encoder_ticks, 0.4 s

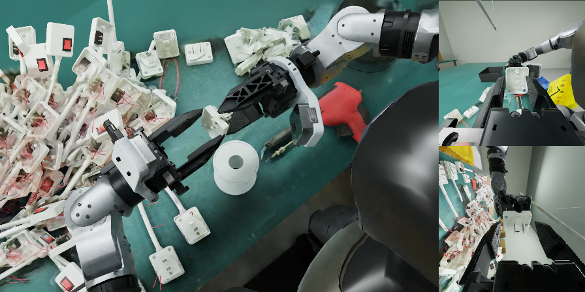R joints -56 -52 60 11 -40 -49 -36, 249 20 196, 3 99 17, -3 -17 99, 56. L joints -32 48 -23 6 -59 -6 -73, 250 42 204, -5 -98 17, -100 4 -3, 34. Camera 63 165 770, 27 -20 -94, -62 -78 -1
1407,1453,2730,2169,1589,1489,1637,56,1684,2591,1782,2112,1378,1983,1212,34

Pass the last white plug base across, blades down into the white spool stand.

1413,1428,2731,2194,1555,1446,1583,58,1680,2607,1775,2095,1390,1997,1228,28
